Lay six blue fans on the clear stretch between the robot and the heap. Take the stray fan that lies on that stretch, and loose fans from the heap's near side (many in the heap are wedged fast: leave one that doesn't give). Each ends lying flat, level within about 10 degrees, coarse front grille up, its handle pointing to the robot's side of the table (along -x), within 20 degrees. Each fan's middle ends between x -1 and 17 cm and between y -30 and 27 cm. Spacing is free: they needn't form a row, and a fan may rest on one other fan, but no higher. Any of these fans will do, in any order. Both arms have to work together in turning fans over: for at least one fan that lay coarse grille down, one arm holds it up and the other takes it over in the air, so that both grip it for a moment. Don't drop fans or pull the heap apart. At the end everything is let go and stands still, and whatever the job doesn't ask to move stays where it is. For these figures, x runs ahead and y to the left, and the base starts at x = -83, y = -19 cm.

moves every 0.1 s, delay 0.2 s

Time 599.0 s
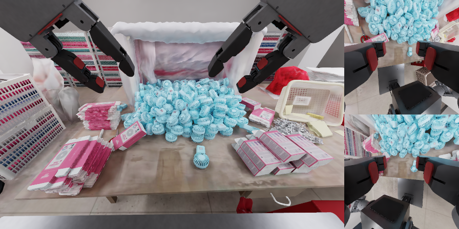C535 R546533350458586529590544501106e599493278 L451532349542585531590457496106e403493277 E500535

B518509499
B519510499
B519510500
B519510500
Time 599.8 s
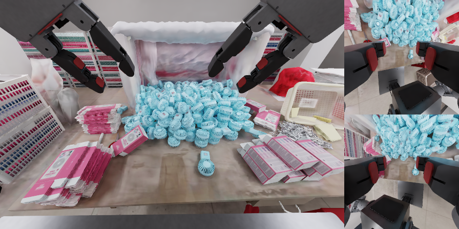C535 R546532346458586529590544501106e598491275 L450531346542585530590457496106e402492275 E500535

B518509499
B518509499
B518509500
B519509500
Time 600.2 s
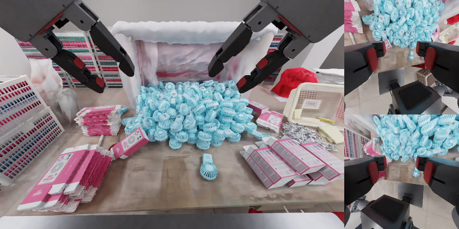C536 R544535348458586529590544501106e597495277 L449535347542585531590457496106e401496275 E500535

B519510499
B519510499
B518510500
B518509499
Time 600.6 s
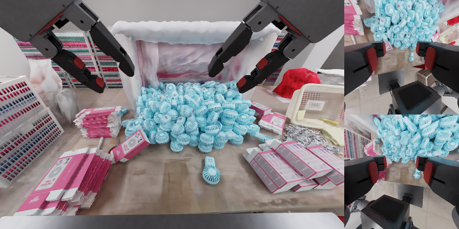C535 R546533351458586529590544501106e599492279 L451532350542585531590457496106e403493279 E500535

B518509499
B518509500
B518509500
B518509500
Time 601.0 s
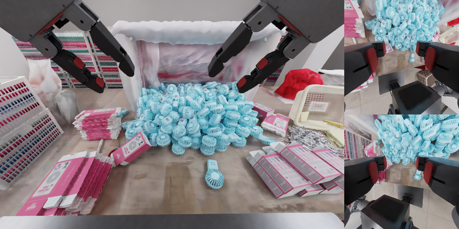C535 R546533348458586529590544501106e598493277 L451533347542585531590457496106e403494275 E500535

B518509499
B518510499
B514508499
B510506500
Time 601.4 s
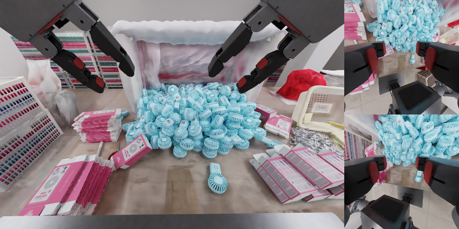C535 R545533349458586529590544501106e597492277 L450532348542585531590457496106e402493276 E500535

B505504500
hold
hold
hold
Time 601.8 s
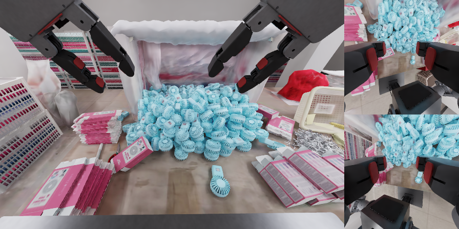C535 R547532347458586529590544500106e599492275 L452532347542585530590457496106e404492275 E500535

R500501501e500500501
R499503503500500499500e502502503
R497507506500500497500e503504507
R496513509500501496500e505506509
R494518510500501495500e509507511
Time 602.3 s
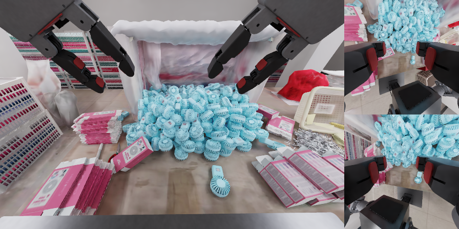C535 R547534348459587529591542501106e600493277 L452532347542585530590457496106e404492275 E500535

R492524509500500495500e513508511
R490532506499499494500e515509512
R487539499497498494500e509512515
R490546496496498493500e509514517
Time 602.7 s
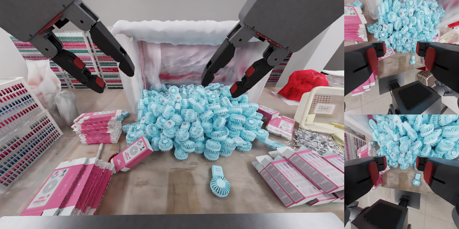C535 R544542352466589529593535500106e602496282 L452532347542585530590457495106e404492275 E500535

R490554489495497492500e510515517
R493560482494497492500e511516517
R496565474492497492500e511517516
R500567467491497492500e510517515
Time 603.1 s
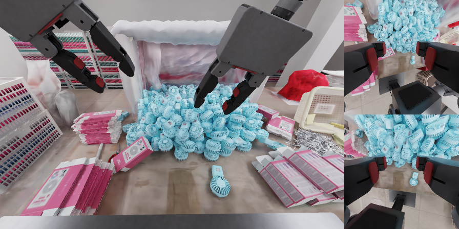C535 R540563349476594523597524502106e606502289 L452532347542585530590457496106e404492275 E500535

R505567460490497492500e509517514
R509565455490497491500e509516513
R513559453490498492500e507515511
R516553453490498493500e508514510
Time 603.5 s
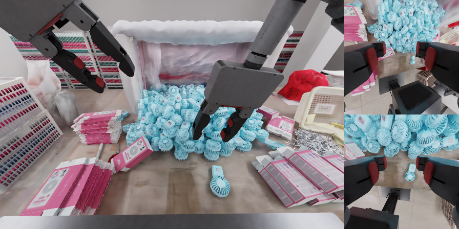C535 R541592334487599509599512503106e611509295 L452532347542585530590457496106e404492275 E500535

R517544456491498494500e507512508
R515534462493498494500e505510506
R512524472494499496500e502507505
R508514484496499498500e503504502
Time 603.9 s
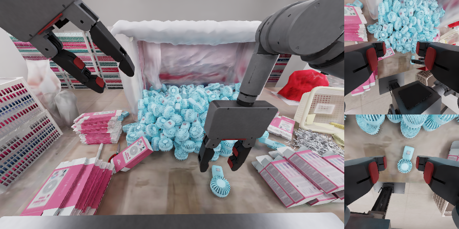C535 R548613315498600495600502505106e614515299 L452532347542585530590457496106e404492275 E500535

R503505494e501501501
hold
hold
hold
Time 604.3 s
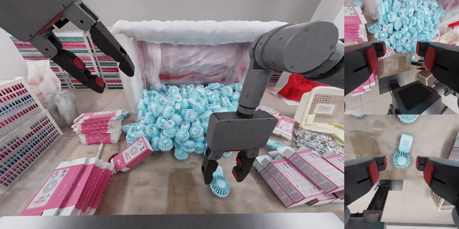C535 R550618309501600490600500506106e615517300 L452532347542585530590457496106e404492275 E500535

hold
R500505499501501500493
R500511497502501500493
R500513497501500501505
R500513498501500501500
R501513499
R500513499
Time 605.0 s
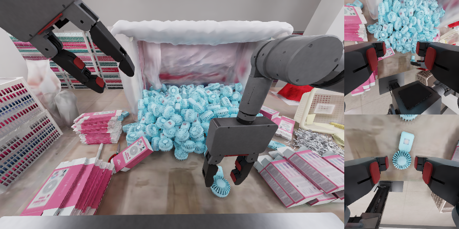C535 R550623308500600492600500506098e616517300 L452532347542585530590457496106e404492275 E500535

R500511499
R500510499
R500511499
R500511499
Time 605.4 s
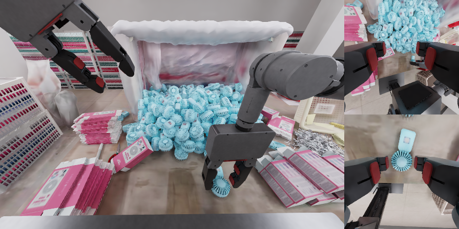C535 R550628307500600493600500506097e618519301 L452532347542585530590457496106e404492275 E500535

R500510500
R500505500500500500460
R500501500500500500460
R500500500500500500460
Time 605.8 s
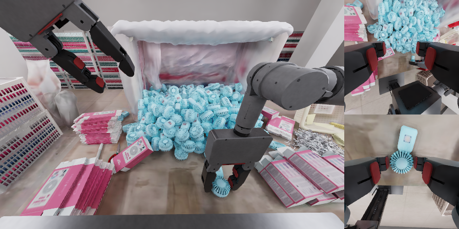C535 R550632307500600493600500506086e618521301 L452532347542585530590457496106e404492275 E500535

R500500500500500500460
R500499500500500500461
R500500500500501500461
R500500500500500500461
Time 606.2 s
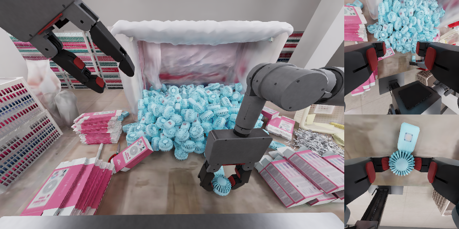C535 R550632307500600493600500506048e618521302 L452532347542585530590457496106e404492275 E500535

R499492501
R498486501
R497478501
R497472501
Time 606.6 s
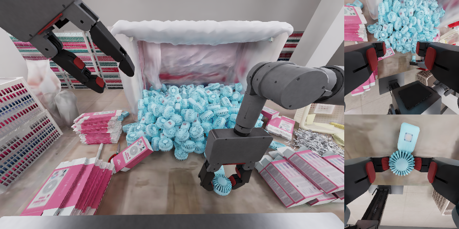C535 R551631307500600493600500505048e618520301 L452532347542585530590457495106e404492275 E500535

R499468500
R500466499
R500480500500522498490
R500495500500544497490
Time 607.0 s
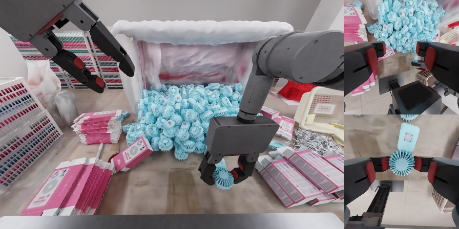C535 R550619307500600493600500505048e616516299 L452532347542585530590457496106e404492275 E500535

R500499500500550497490
R501500499500549497490
R499499499500549497490
R499499500500550496490
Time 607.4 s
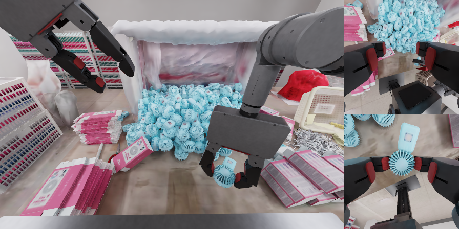C535 R550615307500600493585496448048e615509294 L452532347542585530590457496106e404492275 E500535

R500500500500549496490
R501500500500549497490
R499499500500550497490
R499499500500550496490
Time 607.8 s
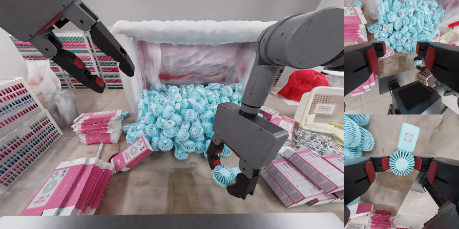C535 R550615307500600492526493404048e612503288 L452532347542585530590457496106e404492275 E500535

R500500500500549496490
R500500500500549497490
R499499499500528498490
R499499499500506499490
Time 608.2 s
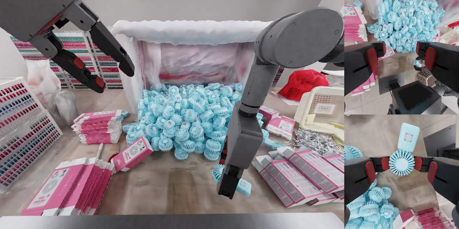C535 R549615307500600492453493412048e609497282 L452532347542585530590457496106e404492275 E500535

hold
hold
hold
R500501500501501500490e502499499
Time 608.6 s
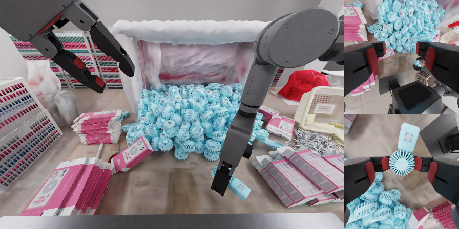C535 R549615307500600492439494421048e607496280 L452532347542585530590457496106e404492275 E500535

R498503500501504500490e501499499
R497505499501508500490e498499500
R495507498501512499490e497499500
R493509497502514499490e495500500
R492511496503516499490e495499500
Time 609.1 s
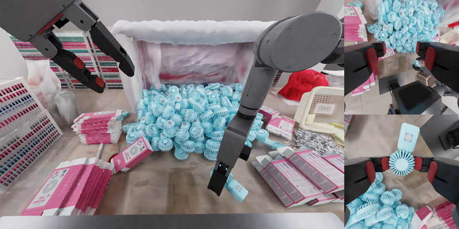C535 R548616307500600494433495426048e607495280 L452532347542585530590457496106e404492275 E500535

R492511496503517499490e494499500
R492512495502518499490e493499500
R492512495502518499490e493499500
R492512494502518500490e494500500
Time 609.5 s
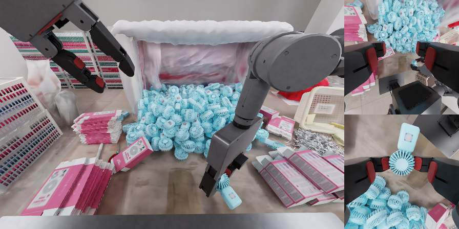C535 R545621305501600497417499445048e605495280 L452532347542585530590457496106e404492275 E500535

R493511494502517500490e496499500
R493510494502515500490e495499500
R494508495502512500490e496499500
R496506496501509500490e498499500
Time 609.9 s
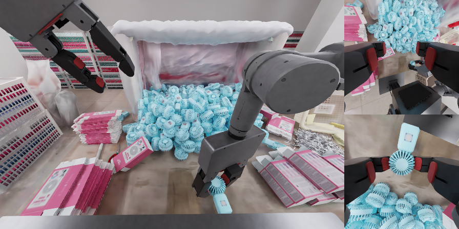C535 R542626302501600499405501468048e602495280 L452532347542585530590457496106e404492275 E500535

R498504497500505500490e499499499
Re501499499
hold
hold
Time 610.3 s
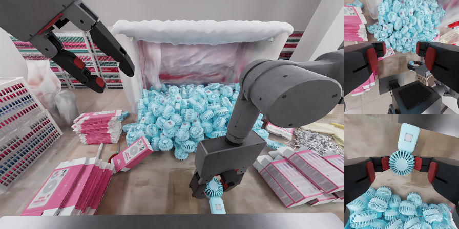C535 R540628301501600500402501478048e600495280 L452532347542585530590457496106e404492275 E500535

hold
hold
R500504501
R499509501501500501490
R499510501
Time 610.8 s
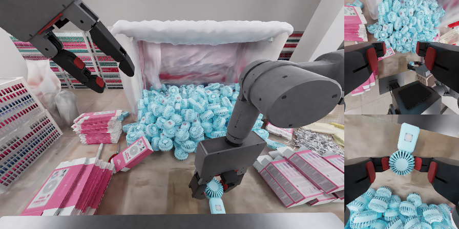C535 R540629301501600500402501478048e600495280 L452532347542585530590457496106e404492275 E500535

R500508501
R500506501
R499504501
R500502500500500500540
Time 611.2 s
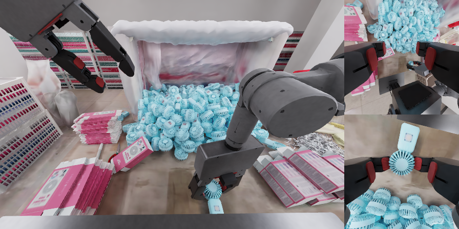C535 R540632301500600501402500478048e600495281 L452532347542585530590457496106e404492275 E500535

R500500500500500500540
R500499500500500500540
R500500500500500500524
R500500500500500500529
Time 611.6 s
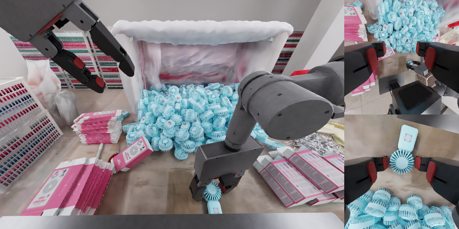C535 R540633301500600501402500478084e600496281 L452532347542585530590457496106e404492275 E500535

R500499500500500500509
hold
hold
hold
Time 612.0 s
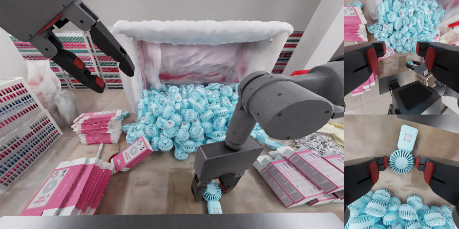C535 R540633301500600501402500478106e600495281 L452532347542585530590457496106e404492275 E500535

R500484500
R500468500
R500462499
R499461499
R501478500
R500495500
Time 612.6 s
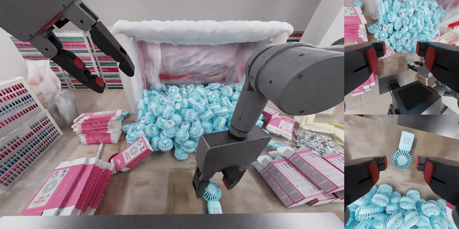C535 R540621301500600501402501479106e602494278 L452532347542585530590457496106e404492275 E500535

hold
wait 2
R501493517502500501500e504501503
R506478560508501503500e514506509
R523462603514504504500e525511514
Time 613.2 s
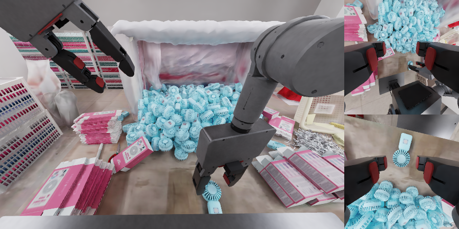C535 R540617302500600502402500478106e604493277 L452532347542585530590457496106e404492275 E500535

R548456620516508503500e531515515
R565462606513510500500e529515514
R554477566508508499500e519511509
R523492524503503499500e508504503
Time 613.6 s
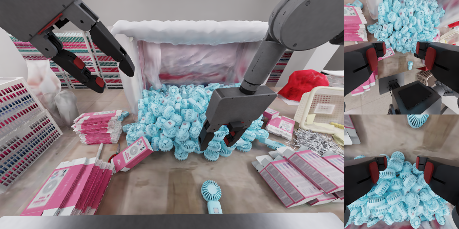C535 R553601344496598521401499486106e612497282 L452532347542585530590457495106e404492275 E500535

R504499503
hold
hold
hold
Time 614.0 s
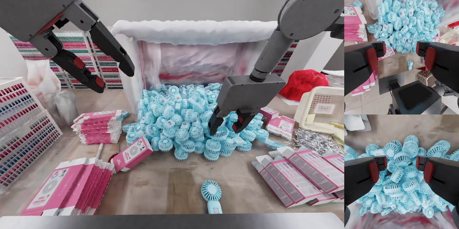C535 R563598355499597525400501491106e616500284 L452532347542585530590457496106e404492275 E500535

R500505504500500499493
R499510507499501499493
R499511508499501498500
R499511508499500498500
R499511508498500498500
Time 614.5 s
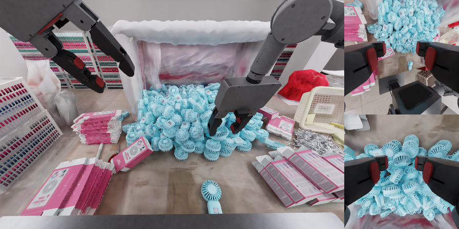C535 R563601357500597524400502491100e614501286 L452532347542585530590457495106e404492275 E500535

R500512508
R499510507499500499500
R499510504
R500513503
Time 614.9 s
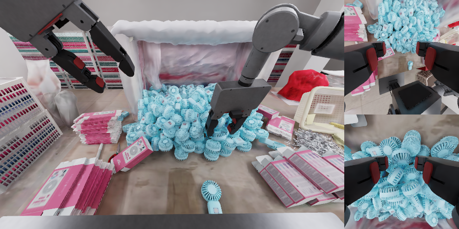C535 R562605360502597522400504491099e610504290 L452532347542585530590457495106e404492275 E500535

R501511502
R501510503
R501511503
R501511502
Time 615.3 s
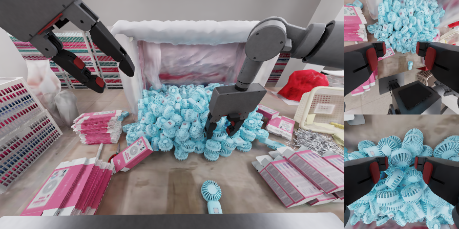C535 R562610361503598522401505491098e609505292 L452532347542585530590457495106e404492275 E500535

R500500500 B500500500
R500500500
R499500502
R499500500
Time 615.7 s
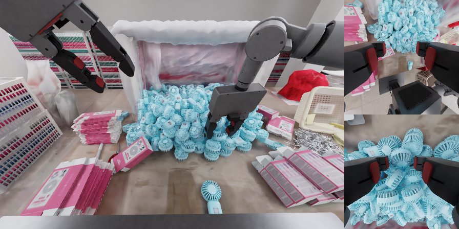C535 R562610361503598522401505491098e610506292 L452532347542585530590457495106e404492275 E500535

hold
hold
hold
hold
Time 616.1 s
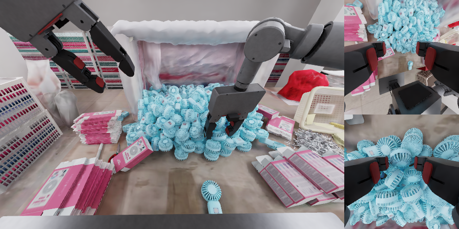C535 R562610361503598522401505491099e609506292 L452532347542585530590457495106e404492275 E500535

hold
hold
hold
hold
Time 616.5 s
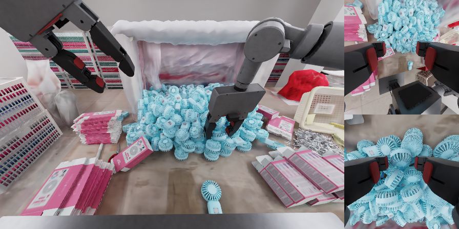C535 R562610361503598522401505491100e609506292 L452532347542585530590457495106e404492275 E500535

hold
hold
hold
hold
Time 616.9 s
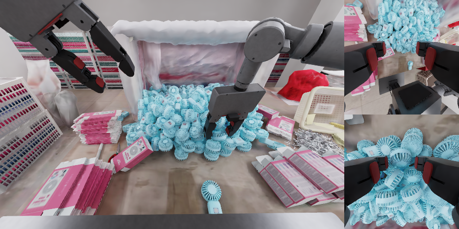C535 R562610361503598522401505491100e609506292 L452532347542585530590457495106e404492275 E500535

hold
hold
hold
hold
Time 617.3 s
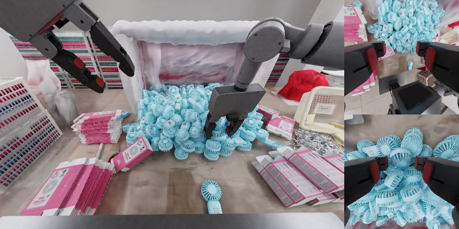C535 R562610361503598522401505491099e609506292 L452532347542585530590457495106e404492275 E500535

hold
hold
hold
hold
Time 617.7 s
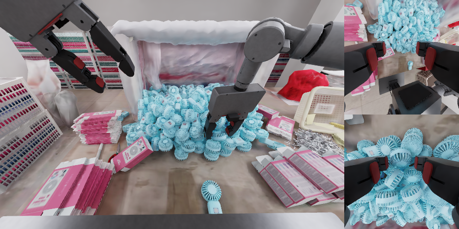C535 R562610361503598522401505491098e609506292 L452532347542585530590457495106e404492275 E500535

hold
hold
hold
hold
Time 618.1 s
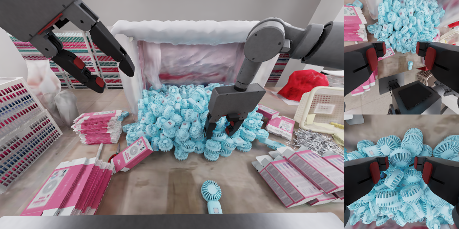C535 R562610361503598522401505491097e609506292 L452532347542585530590457495106e404492275 E500535

hold
hold
hold
hold
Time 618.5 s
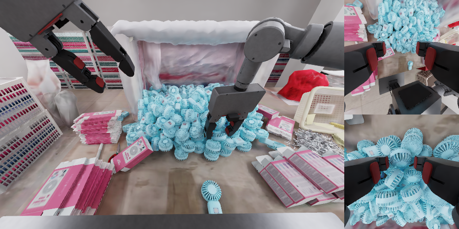C535 R562610361503598522401505491098e609506292 L452532347542585530590457495106e404492275 E500535

hold
hold
hold
hold
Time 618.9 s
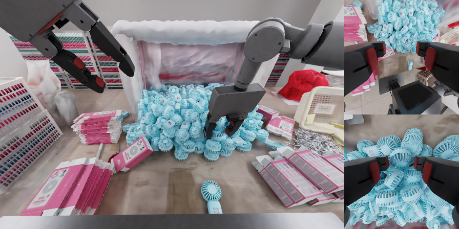C535 R562610361503598522401505491099e609506292 L452532347542585530590457495106e404492275 E500535

hold
hold
hold
hold
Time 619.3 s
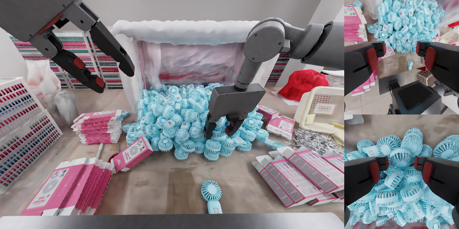C535 R562610361503598522401505491100e609506292 L452532347542585530590457495106e404492275 E500535

hold
hold
hold
hold
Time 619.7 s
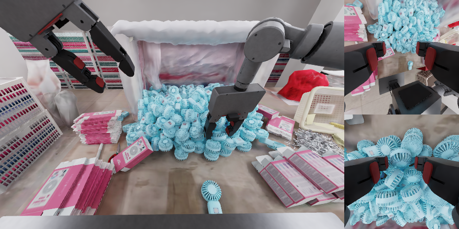C535 R562610361503598522401505491100e609506292 L452532347542585530590457495106e404492275 E500535

hold
hold
hold
hold
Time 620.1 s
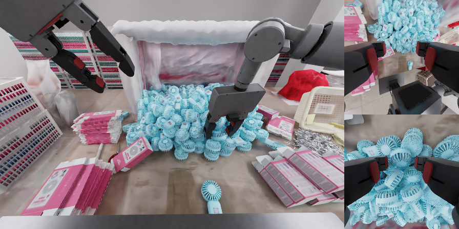C535 R562610361503598522401505491100e609506292 L452532347542585530590457495106e404492275 E500535

hold
hold
hold
hold
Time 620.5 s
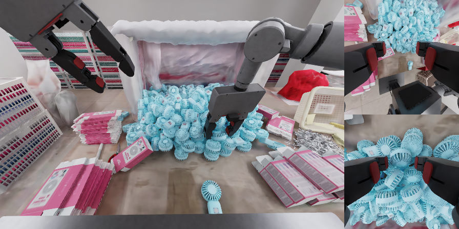C535 R562610361503598522401505491099e609506292 L452532347542585530590457495106e404492275 E500535

hold
hold
hold
hold
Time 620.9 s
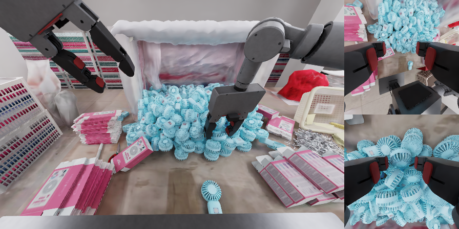C535 R562610361503598522401505491098e609506292 L452532347542585530590457495106e404492275 E500535

hold
hold
hold
hold
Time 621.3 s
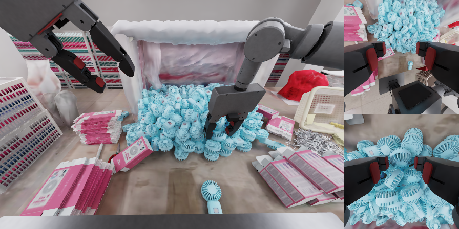C535 R562610361503598522401505491098e609506292 L452532347542585530590457495106e404492275 E500535

hold
hold
hold
hold
